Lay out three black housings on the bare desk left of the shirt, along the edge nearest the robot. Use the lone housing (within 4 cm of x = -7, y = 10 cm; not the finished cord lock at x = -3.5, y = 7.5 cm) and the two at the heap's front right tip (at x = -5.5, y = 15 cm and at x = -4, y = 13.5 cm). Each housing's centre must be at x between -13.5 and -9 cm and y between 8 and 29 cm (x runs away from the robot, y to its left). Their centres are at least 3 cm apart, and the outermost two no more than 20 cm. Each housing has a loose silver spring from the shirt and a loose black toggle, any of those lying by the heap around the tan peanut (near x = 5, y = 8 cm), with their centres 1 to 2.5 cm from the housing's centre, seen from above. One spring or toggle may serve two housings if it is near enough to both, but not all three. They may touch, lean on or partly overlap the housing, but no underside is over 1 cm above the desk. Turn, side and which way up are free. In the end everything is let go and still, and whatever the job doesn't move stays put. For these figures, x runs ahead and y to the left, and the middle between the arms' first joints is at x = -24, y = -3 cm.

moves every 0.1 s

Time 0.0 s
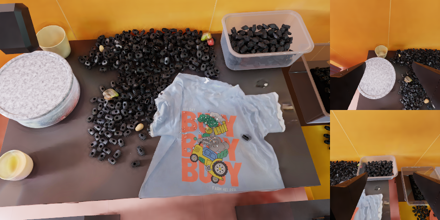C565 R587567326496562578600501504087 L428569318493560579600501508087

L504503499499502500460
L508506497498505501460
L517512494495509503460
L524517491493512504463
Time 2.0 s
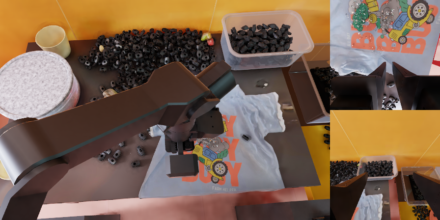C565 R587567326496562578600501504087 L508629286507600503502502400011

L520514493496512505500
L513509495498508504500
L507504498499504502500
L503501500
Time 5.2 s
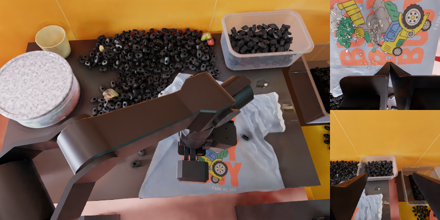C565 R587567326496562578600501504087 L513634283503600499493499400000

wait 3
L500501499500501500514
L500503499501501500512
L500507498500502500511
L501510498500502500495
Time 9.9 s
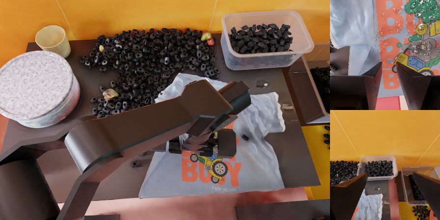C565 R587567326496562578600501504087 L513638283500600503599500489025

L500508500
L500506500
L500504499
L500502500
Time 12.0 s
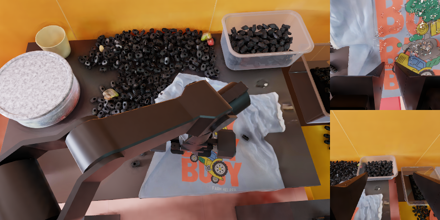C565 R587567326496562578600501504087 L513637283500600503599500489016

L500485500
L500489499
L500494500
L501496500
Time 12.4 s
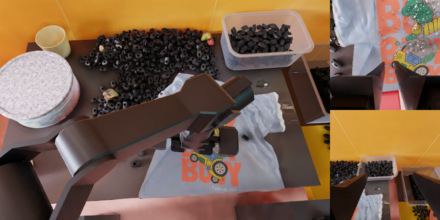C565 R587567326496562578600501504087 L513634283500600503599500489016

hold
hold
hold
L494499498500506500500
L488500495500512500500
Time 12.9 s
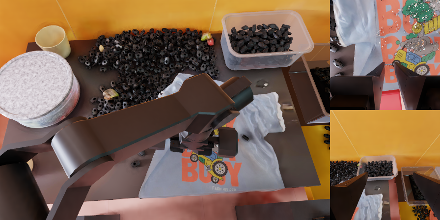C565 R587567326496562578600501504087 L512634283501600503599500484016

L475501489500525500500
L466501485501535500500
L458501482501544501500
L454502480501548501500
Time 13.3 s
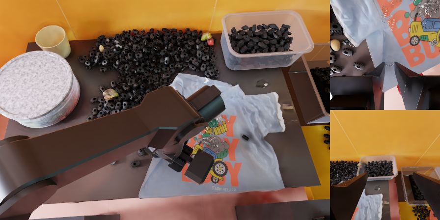C565 R587567326496562578600501504087 L498633276502600502579499438016

L452502479501550501500
L452501479501549501500
L458501482501544501500
L462502484501539501500
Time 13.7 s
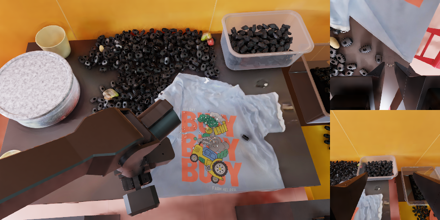C565 R587567326496562578600501504087 L480633269504600500525499403016

L474504489501526500500
L484506493500516500500
L494508498500507500500
L498510499
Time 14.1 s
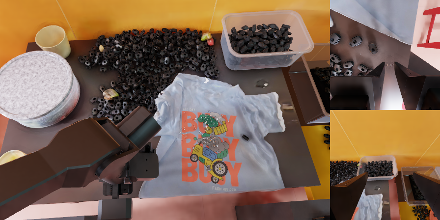C565 R587567326496562578600501504087 L474636266504600500505499400016

L500511499
L500511499
L500509500
L500506500
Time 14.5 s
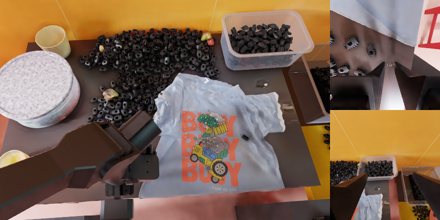C565 R587567326496562578600501504087 L474639266504600500504500400016

L500503500500500500509
L500502499500500500509
L500500500500500500506
hold
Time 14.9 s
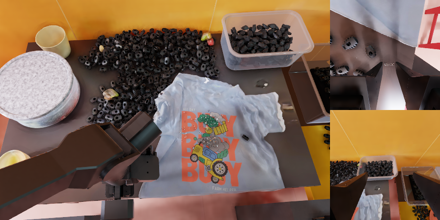C565 R587567326496562578600501504087 L474640266504600500505500400023

hold
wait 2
L499497499
L500493499
L504488503500502500500
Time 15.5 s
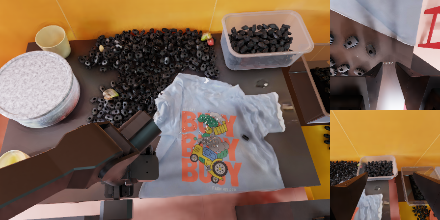C565 R587567326496562578600501504087 L474638266504600499504499400023

L508485506500505500500
L521486515501513500500
L531489522501520500500
L542493530501527500500
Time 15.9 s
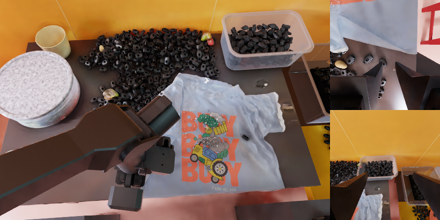C565 R587567326496562578600501504087 L484633273504600499484500401023

L547497533500531500500
L549500535501532500500
L549500535501531500500
L541501529501526501500
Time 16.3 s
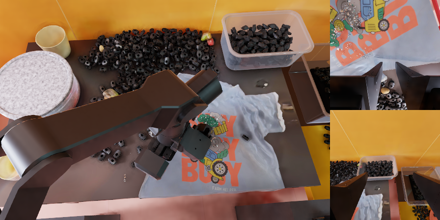C565 R587567326496562578600501504087 L503634286504600498444500417023

L535501524500523501500
L521501515500514500500
L511501508500507500500
L503501502
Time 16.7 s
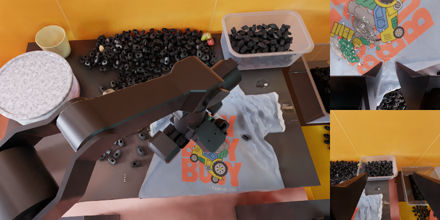C565 R587567326496562578600501504087 L510635291502600497431499428023

L502500501
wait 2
L501502499
L503503498500499499500
L503507497
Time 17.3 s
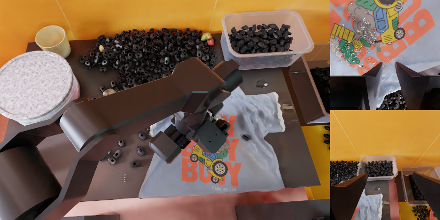C565 R587567326496562578600501504087 L511635291503600497430500428023

L503509497500499500500
L502510498
L501510499
L500508500
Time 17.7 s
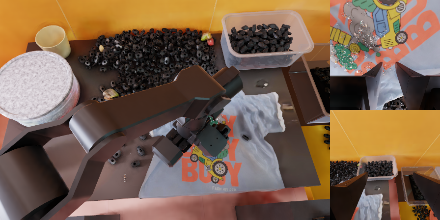C565 R587567326496562578600501504087 L512639290503600497431500428023

L500506500
L499504500
L499503500
L500501500500499500489
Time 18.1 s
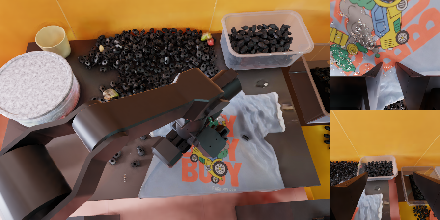C565 R587567326496562578600501504087 L512640290503600497431500428020

L500500500500499500489
hold
hold
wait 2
L500497500
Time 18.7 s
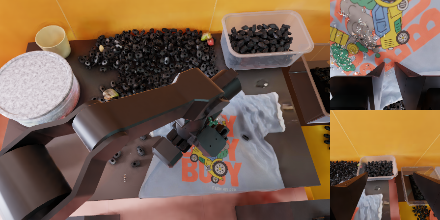C565 R587567326496562578600501504087 L512640290503600497431500427016

L500493500
L500487500
L500484500
L500486500
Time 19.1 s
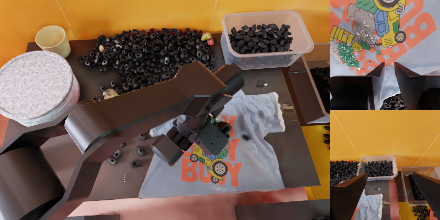C565 R587567326496562578600501504087 L512636290503600497431500427016

L500489500
L500494500
L500498500
hold
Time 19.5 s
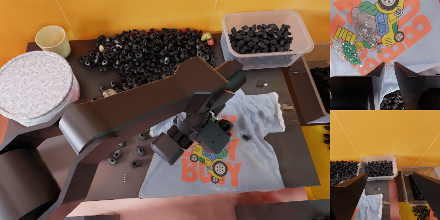C565 R587567326496562578600501504087 L512634290503600497431500427016

hold
L493500496500497500500
L486500492500494500500
L472501485500487500500
L462501480499482500500
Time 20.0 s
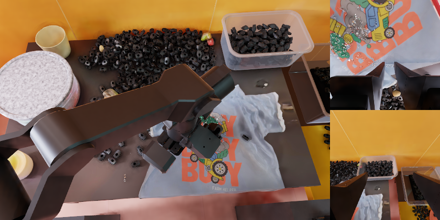C565 R587567326496562578600501504087 L504634286503600497441500419016

L453501475499477500500
L448501473499475500500
L444502471499473500500
L444501471500473500500
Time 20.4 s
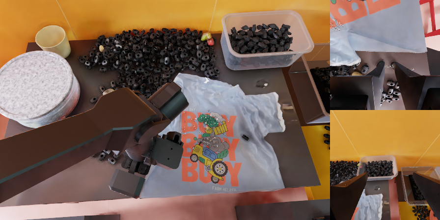C565 R587567326496562578600501504087 L483633275503600498472499404016

L448501473500475500500
L453501475500477500500
L465503481500483500500
L474505486499487500500
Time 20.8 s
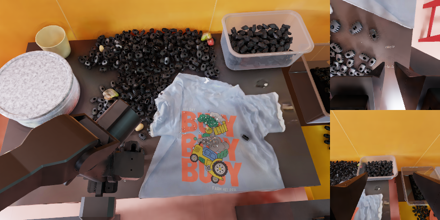C565 R587567326496562578600501504087 L466634267504600499501499400016

L487507493500494500500
L495509498
L500510500
L500511500
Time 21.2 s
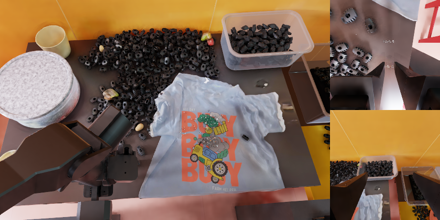C565 R587567326496562578600501504087 L464637266504600500505500400016

L500509500
L500508500
L500505500
L500502500
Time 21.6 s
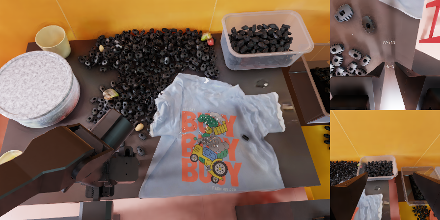C565 R587567326496562578600501504087 L464640266504600500504500400016

L500501500500500500509
L500501500500500500509
L500500500500500500506
hold
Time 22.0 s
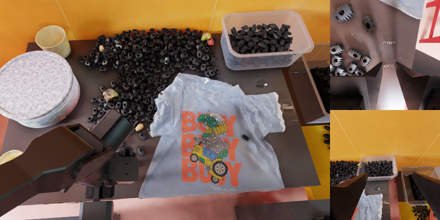C565 R587567326496562578600501504087 L464640266504600500504500400023

hold
hold
L500497500
L500493500
L503488504500499500500
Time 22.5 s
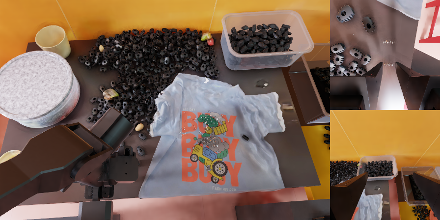C565 R587567326496562578600501504087 L464638266504600500505499400023

L506485508500498500500
L515487522500496500491
L522490534500493500491
L529494543500491499500
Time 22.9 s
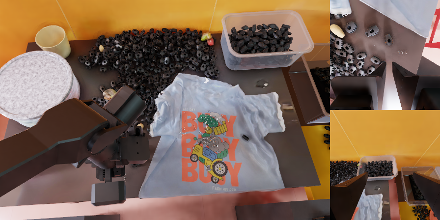C565 R587567326496562578600501504087 L471634276504600500511499401013

L532498547500490499500
L531501545500491499500
L529501542500492500500
L520501529500494500500
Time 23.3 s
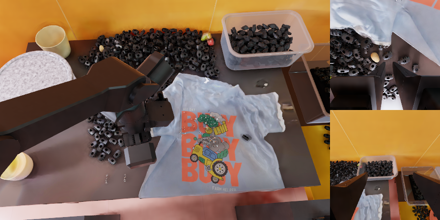C565 R587567326496562578600501504087 L483634293504600500523499403013

L513500519500496500500
L505500508
L502500503
hold
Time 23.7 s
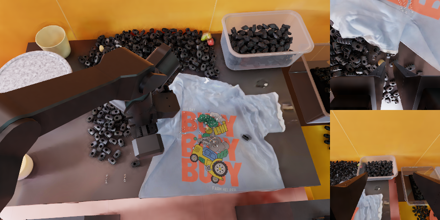C565 R587567326496562578600501504087 L485635296503600500525499403013

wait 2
L502501501500502500500
L505502502500504500500
L505504502500505500500
L505506502501505500500
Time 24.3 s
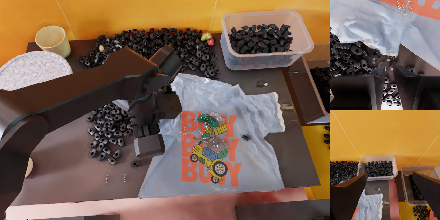C565 R587567326496562578600501504087 L486636296503600500521499402013

L503506502
L501507500
L500505500
L500504500
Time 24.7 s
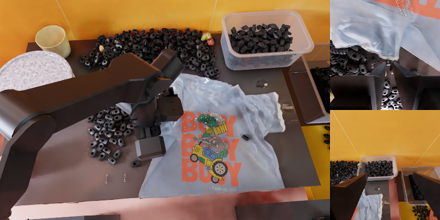C565 R587567326496562578600501504087 L487638296504600500519500402013

L500502501
L500501500
L500501500500500500487
L499501500500500500487
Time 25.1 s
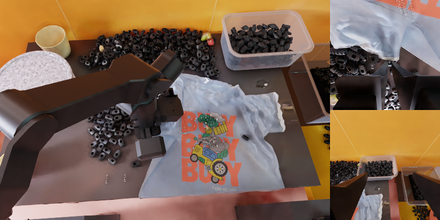C565 R587567326496562578600501504087 L487639297504600500519500402005

L499500500500500500495
L500500500500500500495
L500500500500500500495
L500497500
L500494500
L500490500
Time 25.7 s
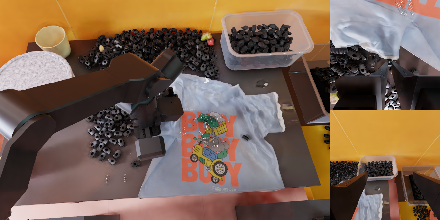C565 R587567326496562578600501504087 L487638296503600500519499402005

L500488501
L500489501
L500492500
L500495500
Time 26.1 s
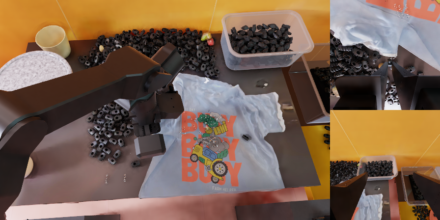C565 R587567326496562578600501504087 L487634296504600500519499402005

L500498500
hold
hold
L497499492500501500495
L494500484500502500495
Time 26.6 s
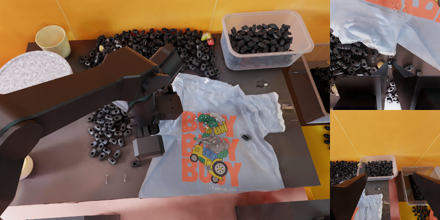C565 R587567326496562578600501504087 L486634295504600500519499402005

L489501468499504500495
L485501457500505500495
L482502448500506500495
L480501446500506500495
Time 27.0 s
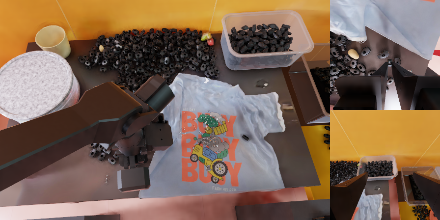C565 R587567326496562578600501504087 L480634277504600500511499401005

L482501449499505500495
L484502454499505500495
L490503470500503500495
L494505483
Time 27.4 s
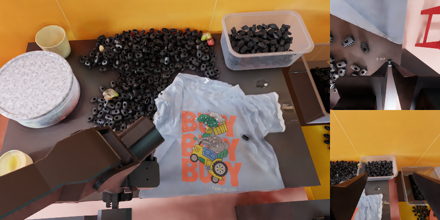C565 R587567326496562578600501504087 L474634262503600499505499400005

L497506494
L499507498
L500507500
L501508500
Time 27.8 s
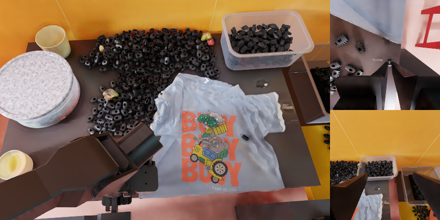C565 R587567326496562578600501504087 L474637261503600499505499400005

L501506500
L500504500
L500502500500501500514
L500501500500501500512
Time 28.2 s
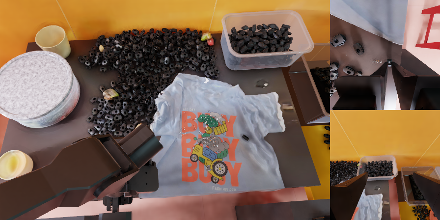C565 R587567326496562578600501504087 L474638261503600499505499400014

L500500500500500500511
hold
hold
hold
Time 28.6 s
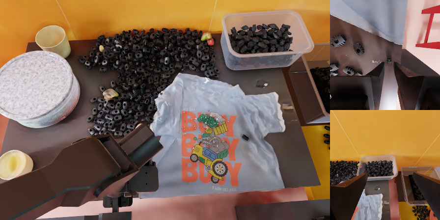C565 R587567326496562578600501504087 L474639261504600499505499400017

hold
L500498499
L500495500
L501491505
L502488510
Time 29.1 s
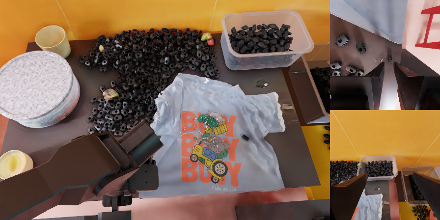C565 R587567326496562578600501504087 L474636262503600499505499400017

L505489526500500500493
L507492538500500500493
L509495551501499499500
L510497557
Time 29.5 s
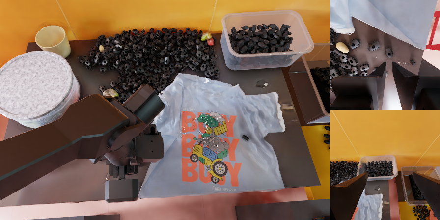C565 R587567326496562578600501504087 L477634278504600499506499400010

L511499559501498500500
L511500559
L509501549
L508501541
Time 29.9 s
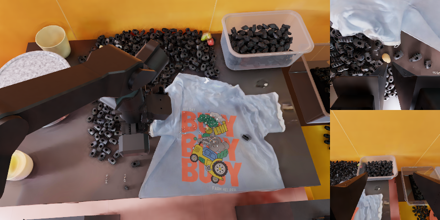C565 R587567326496562578600501504087 L481634299504600500508500400008

L504501524
L502500512
L501500503
hold
